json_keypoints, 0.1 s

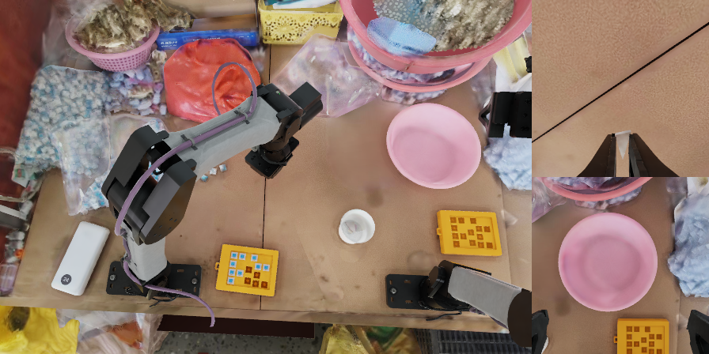R 276 -342 300, 46 0 -89, 1 -100 0, 90. L 252 59 79, -4 3 -100, 80 -60 -4, 7. Camera -30 53 842, 32 2 -95, 5 -100 0
{"right": {"points": [221.4, -342.2, 406.1, 276.1, -287.0, 299.6, 276.8, -396.6, 299.4]}, "left": {"points": [255.9, 55.9, 199.2, 262.6, 51.0, 78.7, 240.7, 67.3, 79.9]}}

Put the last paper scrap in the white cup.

{"right": {"points": [221.3, -342.0, 406.3, 276.1, -286.8, 299.8, 276.9, -396.3, 299.7]}, "left": {"points": [248.8, 48.7, 213.8, 255.3, 43.1, 93.6, 237.5, 57.4, 94.1]}}
